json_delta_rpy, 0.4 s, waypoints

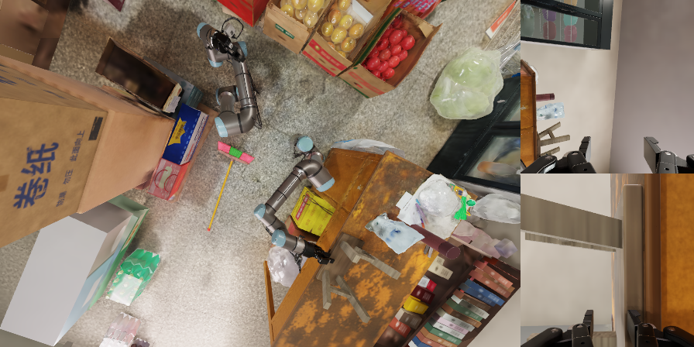R -435 -626 814, 25 -97 -2, 0 2 -100, 40. L 29 338 705, -5 -81 59, -4 59 81, 60. Camera -206 97 1644, -13 -18 -97, 64 -77 6

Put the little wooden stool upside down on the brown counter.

{"right": {"position": {"x": 5.6, "y": -18.0, "z": 0.1}, "rotation": {"roll": 0.0, "pitch": 0.1, "yaw": 0.0}}, "left": {"position": {"x": -0.1, "y": 0.2, "z": -0.2}, "grip": 0.69}}
